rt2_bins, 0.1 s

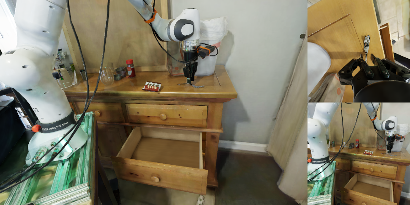R 654 122 36, -1 -1 -100, -82 -57 1, 36. Camera 224 -584 354, 24 85 -47, 94 -32 -11

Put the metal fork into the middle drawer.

0 128 128 127 128 128 128 168
